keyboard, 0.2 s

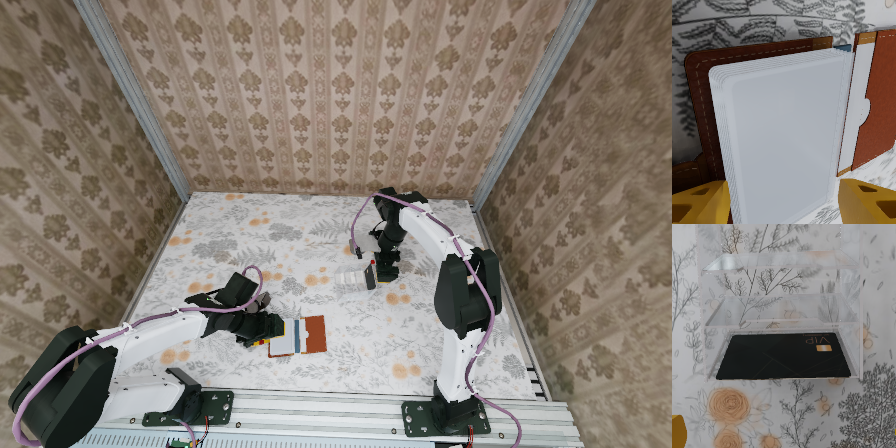R 127 721 469, -21 98 -3, -8 1 100, 92. L -158 803 289, 55 83 3, 83 -55 10, 48. Camera 837, 1 76 65, 100 -1 0

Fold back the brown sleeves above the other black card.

R> a1
